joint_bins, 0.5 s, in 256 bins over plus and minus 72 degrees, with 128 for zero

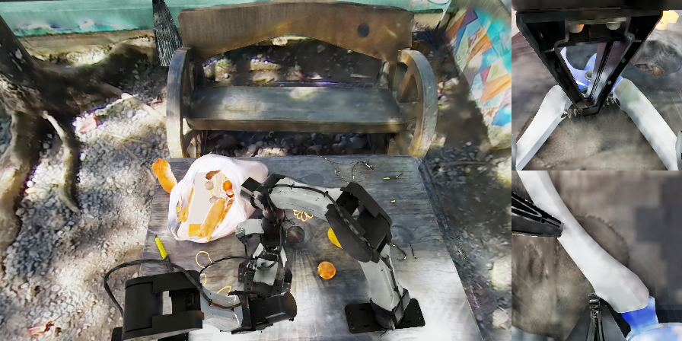R joints 45 121 86 -65 -19 -49, 209 -24 19, -35 10 -93, 94 6 -34, 5. L joints -86 107 37 16 -57 -50, 164 -16 27, 86 -27 -44, -29 -96 1, 98. Camera -98 24 929, 54 -3 -84, -9 -100 -2

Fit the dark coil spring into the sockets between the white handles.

126 123 121 133 127 139 0 128 128 128 127 128 128 255
